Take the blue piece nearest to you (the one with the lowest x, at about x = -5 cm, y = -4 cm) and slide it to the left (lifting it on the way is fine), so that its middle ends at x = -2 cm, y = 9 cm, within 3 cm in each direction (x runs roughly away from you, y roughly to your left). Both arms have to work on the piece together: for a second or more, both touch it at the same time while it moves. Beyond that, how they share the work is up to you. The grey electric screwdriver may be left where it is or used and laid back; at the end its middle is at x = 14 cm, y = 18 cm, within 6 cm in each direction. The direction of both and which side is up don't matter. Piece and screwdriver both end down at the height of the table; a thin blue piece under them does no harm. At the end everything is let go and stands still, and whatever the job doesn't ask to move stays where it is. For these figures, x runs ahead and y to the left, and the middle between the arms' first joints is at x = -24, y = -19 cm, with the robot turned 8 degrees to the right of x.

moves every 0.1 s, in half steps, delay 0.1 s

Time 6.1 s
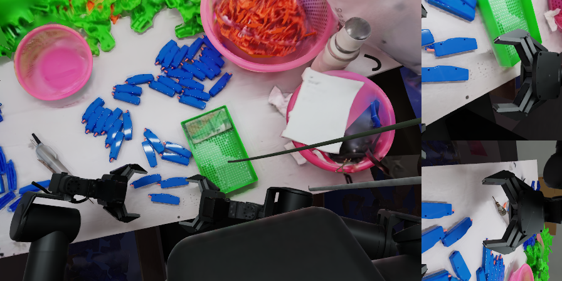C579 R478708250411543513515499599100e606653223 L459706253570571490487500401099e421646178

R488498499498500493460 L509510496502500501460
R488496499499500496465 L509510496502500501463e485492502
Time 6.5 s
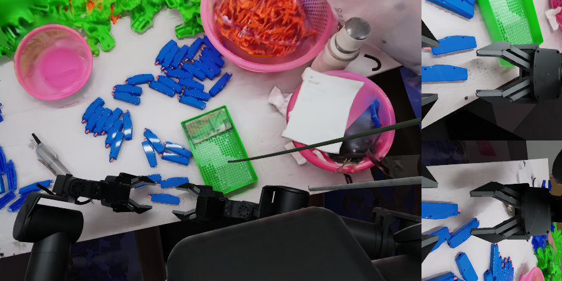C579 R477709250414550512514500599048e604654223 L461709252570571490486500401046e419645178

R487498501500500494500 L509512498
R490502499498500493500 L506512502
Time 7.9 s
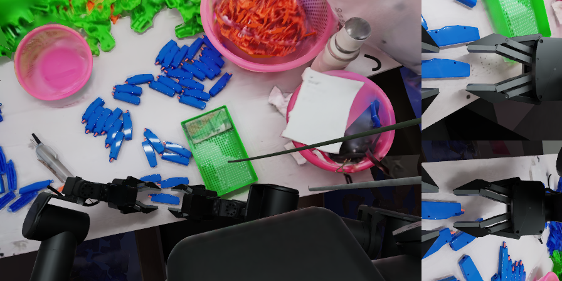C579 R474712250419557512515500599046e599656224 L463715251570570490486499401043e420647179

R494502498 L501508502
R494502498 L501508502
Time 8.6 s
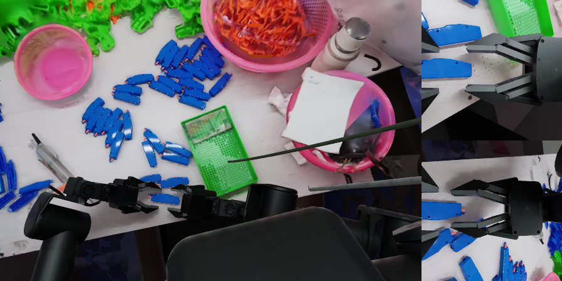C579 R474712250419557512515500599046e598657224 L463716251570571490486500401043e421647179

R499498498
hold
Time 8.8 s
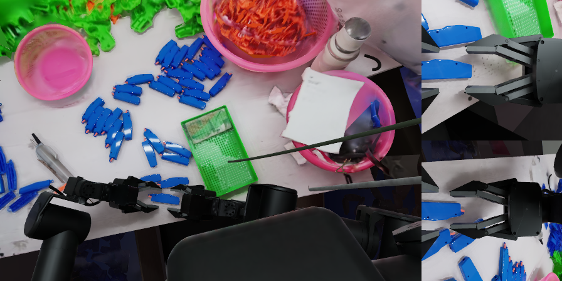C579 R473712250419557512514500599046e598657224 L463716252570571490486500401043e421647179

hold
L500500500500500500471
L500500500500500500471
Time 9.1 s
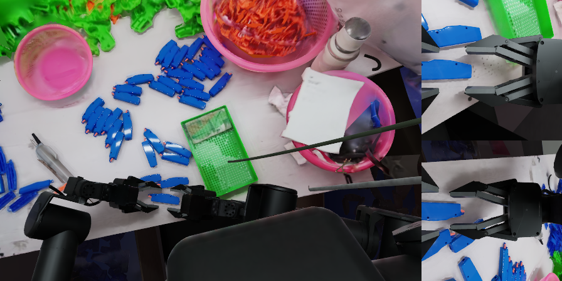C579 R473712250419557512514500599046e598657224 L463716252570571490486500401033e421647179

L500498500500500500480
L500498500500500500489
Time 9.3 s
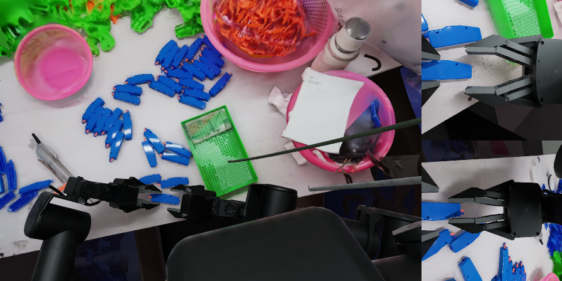C579 R473712250419557512514500599046e598657224 L463716252570571490486500401025e421647179

L500496500500500500489
L500492500500500500489
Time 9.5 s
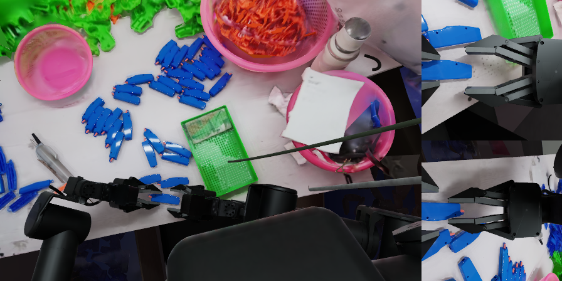C579 R473712250419557512514500599046e598657224 L463716252570571490486500401025e421647179

L501492498
L499492498
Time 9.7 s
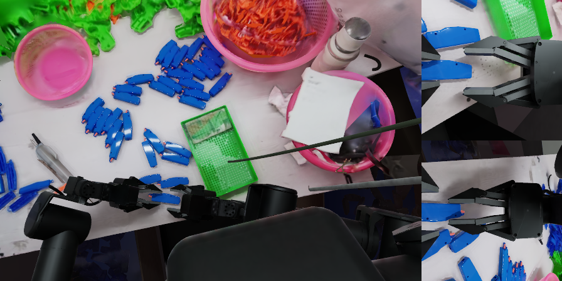C579 R473712250419557512514500599046e598657224 L464715252570571491486500401025e421647179

L499490498
L498490499
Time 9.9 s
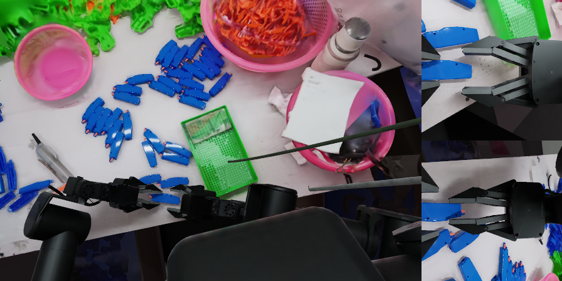C579 R473712250419557512514500599046e598657224 L464714252570571490486500401025e421647179

L498492499
L499492498
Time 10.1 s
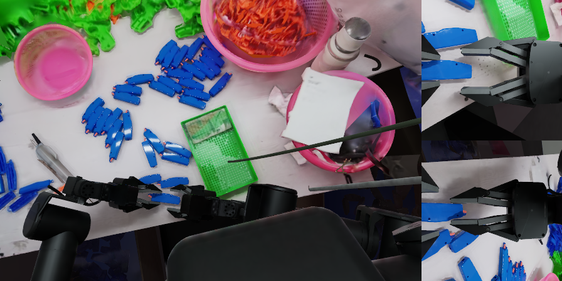C579 R473712250419557512514500599046e598657224 L464713252570571491486500401025e420647178

L499492498
L499492498
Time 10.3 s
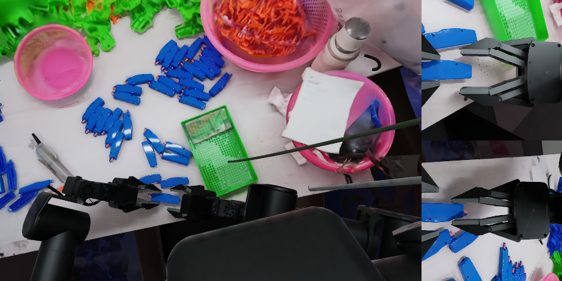C579 R473712250419557512514500599046e598657224 L464713252570570490486500401025e420646178

R500498500501500498468 L498492499
R500496500501500498468 L498494499
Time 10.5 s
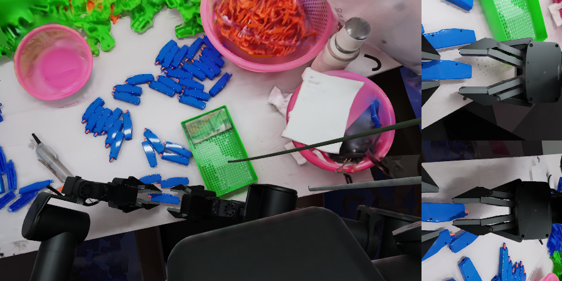C579 R474712250419558512514500599036e598657224 L464712252570571490486500401025e420646178

R498494501500500500478 L499496498
R498496499500500500490
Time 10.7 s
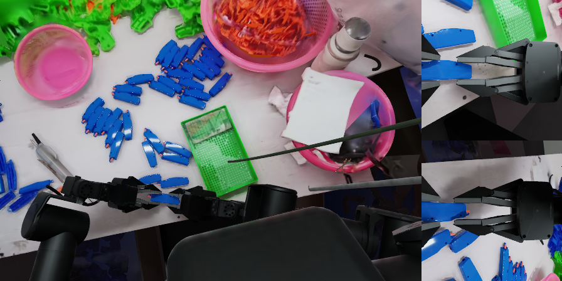C579 R474712250419558512514500599024e598657224 L464712252570571490486500401025e420646178

R498498499500500500490
R498498501500500500490
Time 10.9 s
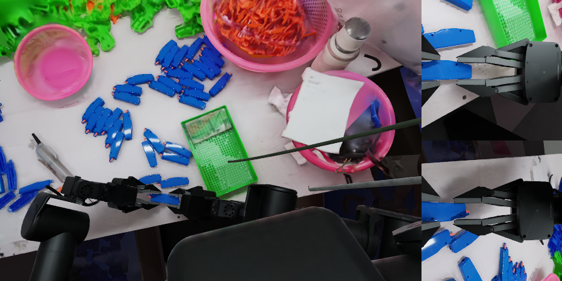C579 R474712250419558512514500599024e598657224 L464712252570571490486500401025e420646178

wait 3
R490498499500496500490 L488500497
R480500497500494500490 L479500494500496500490
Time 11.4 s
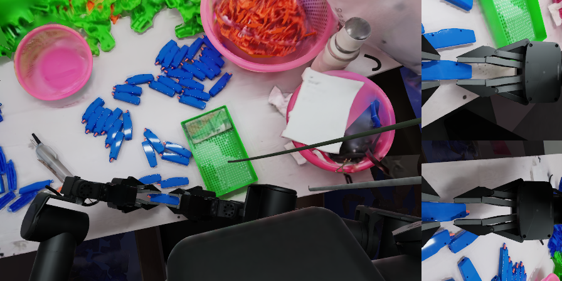C579 R472711250419558511513500599024e597657225 L462712251570570491487500401025e420645177

R474500495500494500490 L475500493500494500490
R474502495500492500490 L475502491500492500490
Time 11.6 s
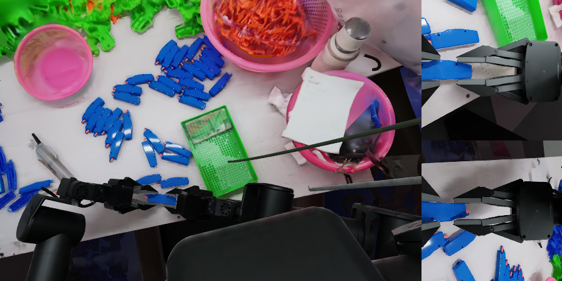C579 R470711249419558509512500599024e595658226 L460712251570570492488500401025e419645177

R474502495500492500490 L473502493500492500490
R474500495500494500490 L473502493500494500490
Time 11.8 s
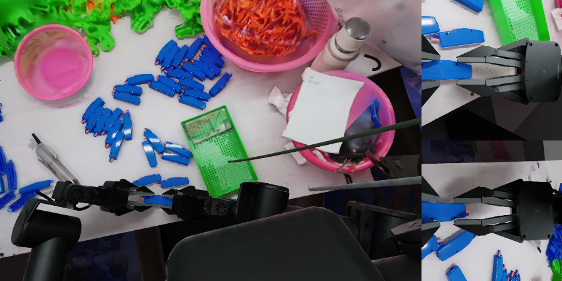C579 R468711249419558507509500600024e593658227 L458712250571570494491500400025e419644175

R474500495500494500490 L475500493500494500490
R476502496500492500490 L475502493500492500490
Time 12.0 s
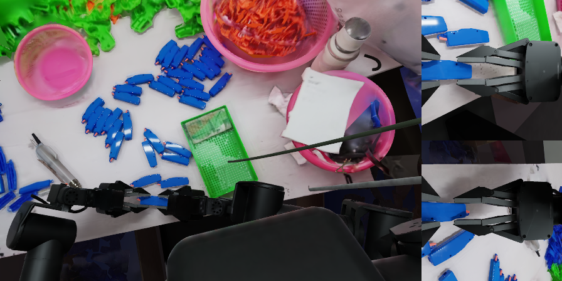C579 R465711248418558505507500600024e591659228 L455712249571570495493500400025e418643174

R476502496500492500490 L475502493500492500490
R474502495500494500490 L475502493500494500490
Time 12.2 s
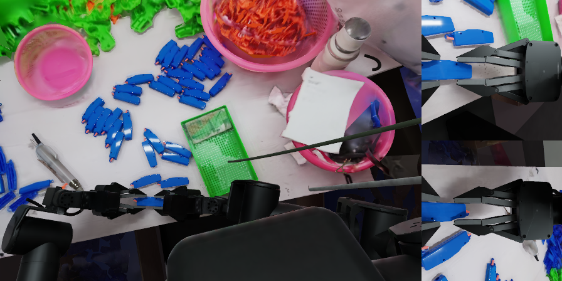C579 R463711248418558503504500600024e589660229 L453712249571570497496500400025e418642173

R474500495502494501490 L473500493499494502490
R474500495500492500490 L473500493500492500490
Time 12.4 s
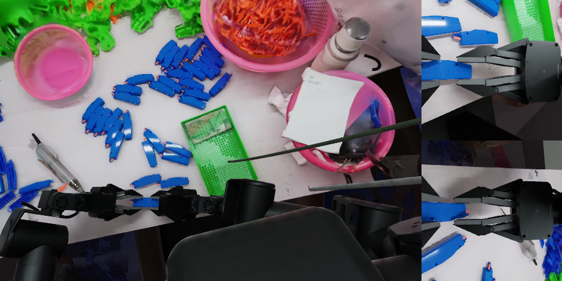C579 R460711248418557502502500600024e586660230 L450712248571571499498500400025e417641172

R474502495500492500490 L475502493500492500490
R474502495500494500490 L475502493500494500490
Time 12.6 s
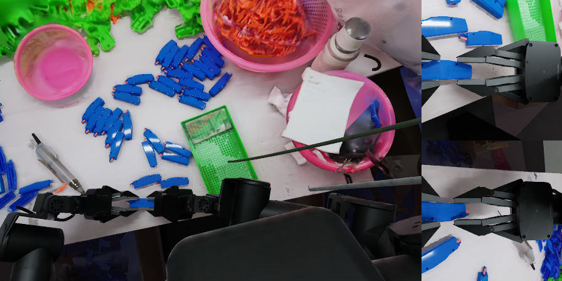C579 R457711247418557499499500600024e584660231 L447712247571570501501500400025e417640172

R474502495500494500490 L475502493500494500490
R474502495500492500490 L475502493500492500490
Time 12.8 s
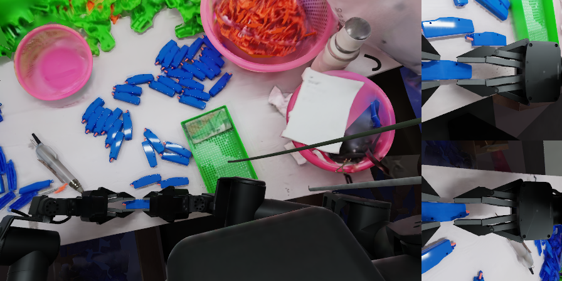C579 R455712247418557498497500600024e582661232 L445712247571570502503500400025e417640171

R474502495500492500490e477500525 L475502493500492500490
R474502495500494500490e476500527 L475502493500494500490
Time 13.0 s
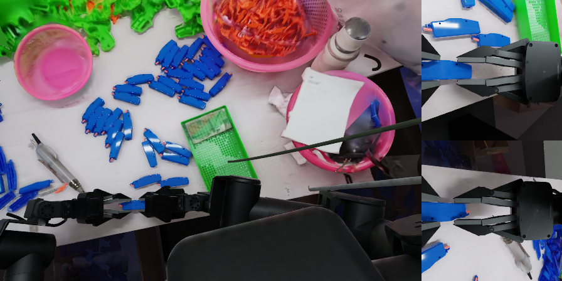C579 R452712246418557495494500600024e579661235 L442712246571570504506500400025e417639170

R485500500 L485500496
R486502498502496501490 L485502496502496501490
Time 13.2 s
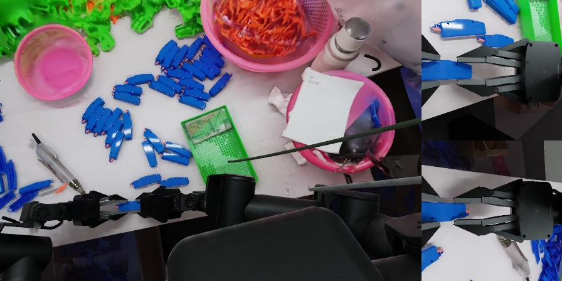C579 R450712246418557494493500600024e577661236 L440712246571570505507500400025e416639170

R482504497500494500490 L483502495500496500490
R484502498 L485502496500496500490
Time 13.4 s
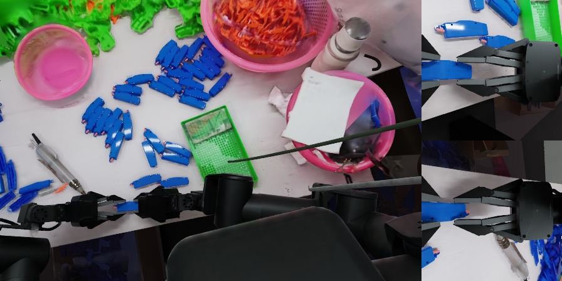C579 R449712246418557493491500600024e576661237 L439712245571570506509500400025e416638169

R486502498500496500490 L485502496500496500490
R485504496 L485504494
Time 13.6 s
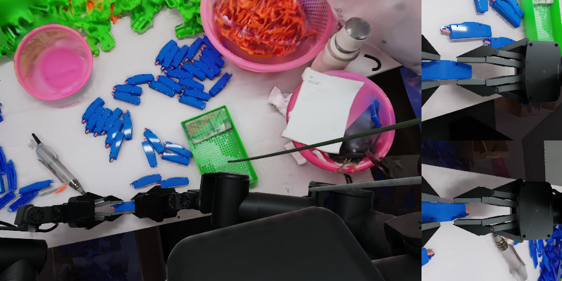C579 R447712245418557492490500599024e574661238 L437712245571570507510500401025e416638169

R484504498500496500490 L485504494500496500490
R490502499e490496522 L490502497
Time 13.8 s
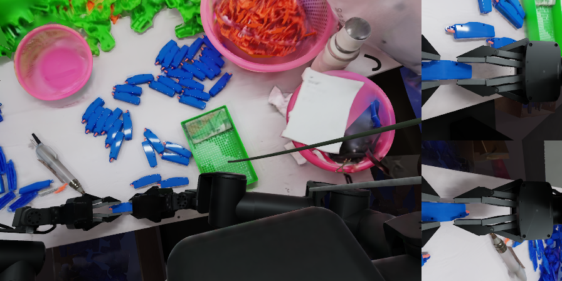C579 R445712245419557491489500599024e573661239 L435713244570571508511500401025e416638169

R492502500500496500490e492496523 L490502497
R492504500 L490504497500496500490
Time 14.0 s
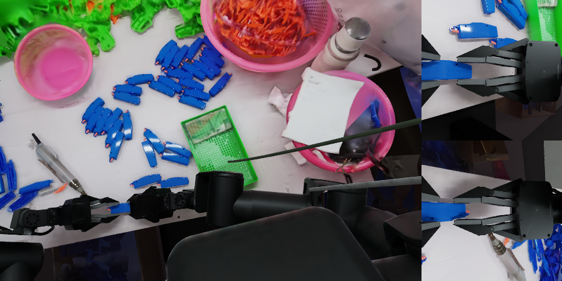C579 R445712245419557490488500599024e572660240 L435713244571570509512500401025e416638169

R490504499 L490504497
R490504499502496501490 L490504497
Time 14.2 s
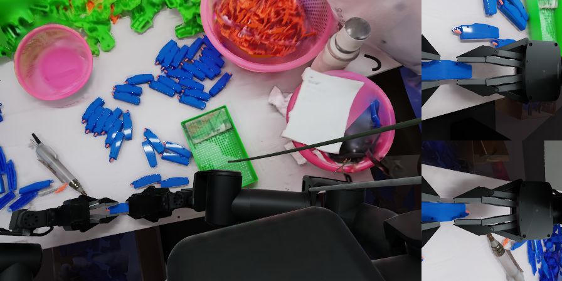C579 R444713245419557489487500599024e571660241 L434713244570571509513500401025e416637169

R492504500 L492504498500498500490
R494504500 L492504498
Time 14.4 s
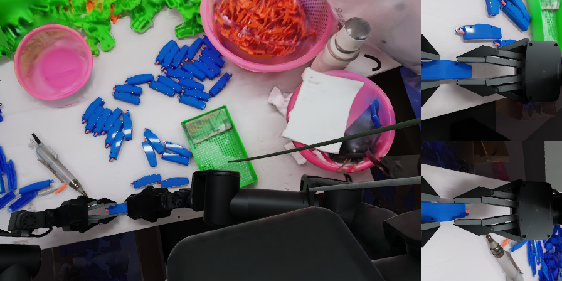C579 R443713245419557489486500599024e570660241 L433713244570571510514500401025e416637169

R494504498e492496514 L492504498
R492504500e492496516 L492504498
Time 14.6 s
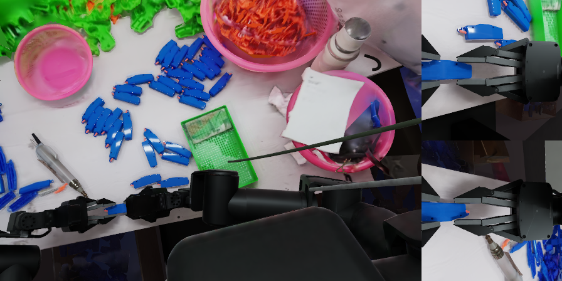C579 R442714244419557489486500599024e569660242 L432714243570571510514500401025e416637169

R494506500 L494506500
R494506500 L494506498
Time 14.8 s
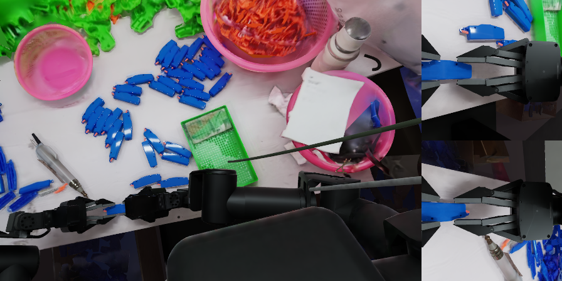C579 R442714244419557488486500599024e569660243 L432714243570570510514500401025e416638169

R494506498 L494506498
R494504498 L494504498
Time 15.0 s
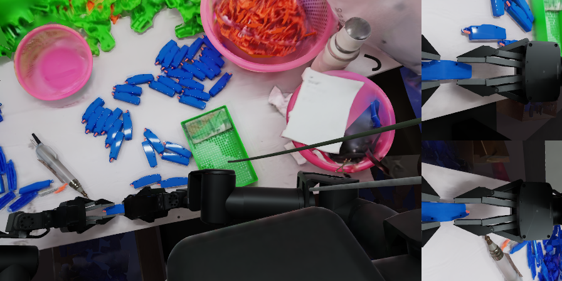C579 R441714244419557488486500599024e568660243 L431715243570570510514500401025e416638170

R496506501 L496506499
R496506501e495496513 L496508499
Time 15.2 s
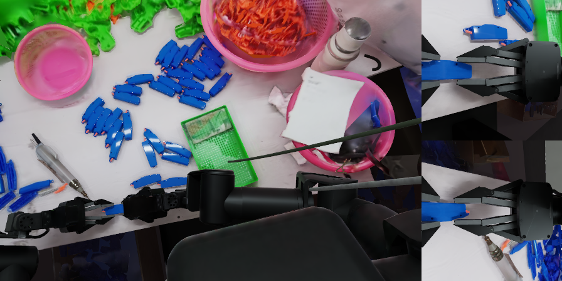C579 R440715244419557488486500599024e567659244 L430715243570570510514500401025e415638170

R496508499e494496515 L496508499
R498504501 L498504499
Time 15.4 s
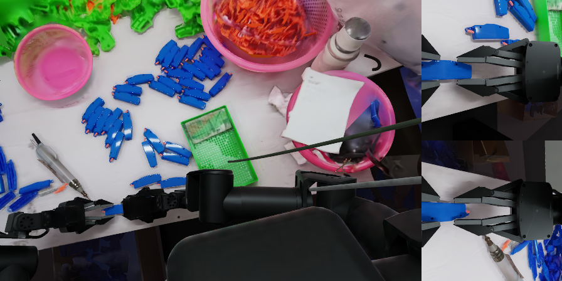C579 R440716244419557488486500599024e567659245 L430716243570570510514500401025e415638170

hold
hold
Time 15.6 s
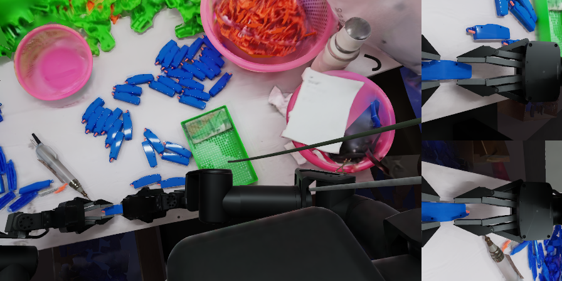C579 R440716244419557488486500599024e567659245 L430716243570570510514500401025e415638170

hold
hold
R500502500500500500522 L500502500500500500521
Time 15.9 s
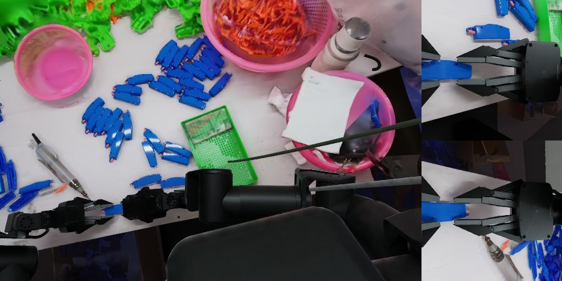C579 R440716244419557488486500599024e567659245 L430716243570570510514500401025e415638170

R500500500500500500522 L500502500500498500521
R501500502501500498516 L500500500500498500516
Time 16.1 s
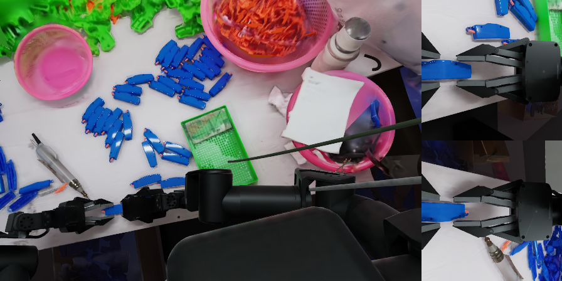C579 R440716244419557488486500599042e567659245 L430716243570570510514500401042e415638170

hold
R500488500498500506500 L498488501
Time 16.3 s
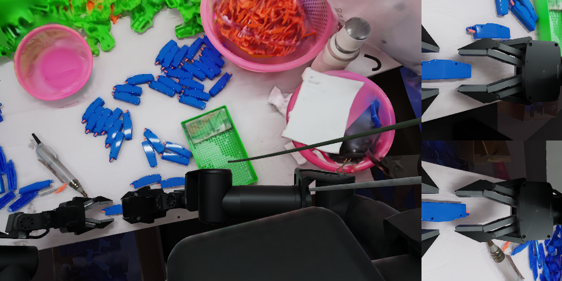C579 R440716244419558489486499599044e567659245 L430716243570570510514500401044e415638170

R500480500497500510500 L498480501
R506480502497500510500e520498509 L496474499
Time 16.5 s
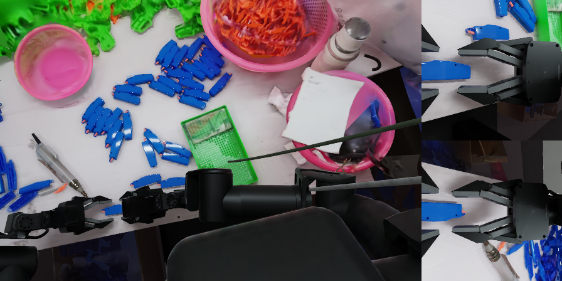C579 R439713244417554488485499599044e568659246 L430714243570570511515500401044e415637169

R508478500497500510500e522498510 L495474497
R511476505499500510500 L492474498
